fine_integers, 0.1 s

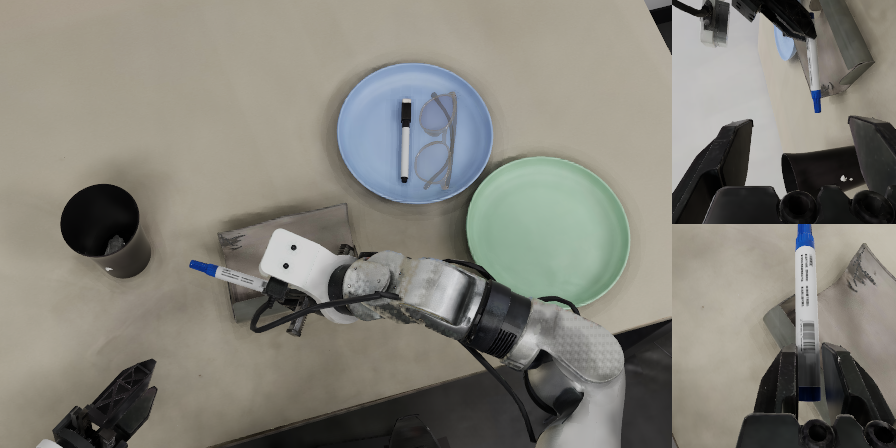R 319 26 74, 32 61 -72, 88 -47 0, 13. L 228 162 145, 69 -65 -32, -23 21 -95, 54. Camera 68 7 942, 34 -6 -94, -16 -99 0
31867,2564,7363,-22325,-13395,-8927,1263,22801,16207,14536,-8867,20492,-14804,5443

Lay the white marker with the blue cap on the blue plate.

34695,178,8936,-23814,-11235,-9898,0,22810,16211,14536,-8854,20498,-14792,5518
